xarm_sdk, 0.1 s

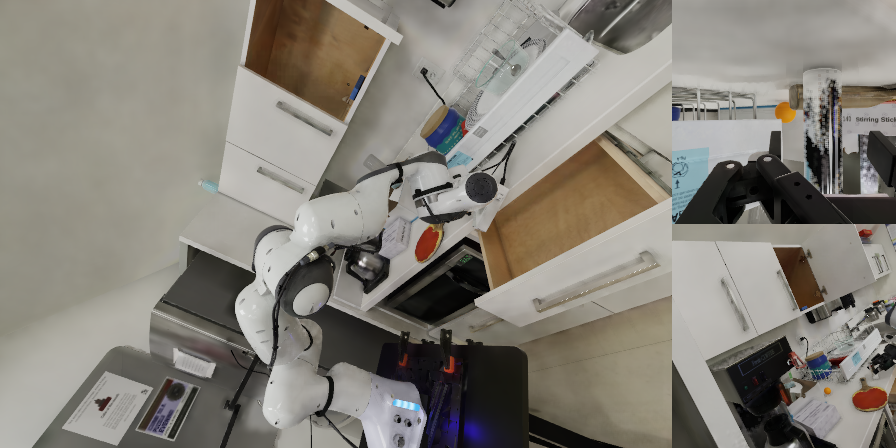R 618 -141 53, 52 77 -36, -83 56 0, 66. Camera -12 -769 512, 50 85 -16, 31 -34 -89
arm.set_servo_cartesian([617.9, -141.4, 53.0, 179.4, 69.1, -124.6])
arm.set_gripper_position(636)

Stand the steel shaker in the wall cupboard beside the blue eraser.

arm.set_servo_cartesian([618.0, -141.4, 53.3, 179.1, 68.6, -124.4])
arm.set_gripper_position(237)
